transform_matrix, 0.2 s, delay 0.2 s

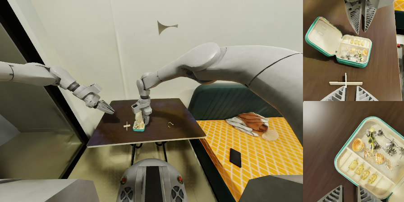R 384 55 60, -1 -1 -100, 83 56 -1, 15. L 363 293 193, 11 -60 -79, -98 -17 0, 10. Base. Camera -120 22 580, 85 -2 -52, -2 -100 1
right matrix: -0.557 0.830 -0.005 0.384 0.830 0.557 -0.009 0.055 -0.004 -0.009 -1.000 0.060; gripper: 0.015
left matrix: 0.136 -0.985 0.110 0.363 -0.777 -0.175 -0.605 0.293 0.615 -0.003 -0.789 0.193; gripper: 0.010
base: 0.000 0.000 0.000

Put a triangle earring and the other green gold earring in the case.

right matrix: -0.417 0.909 0.000 0.405 0.909 0.417 -0.004 -0.031 -0.003 -0.002 -1.000 0.060
left gripper: 0.011
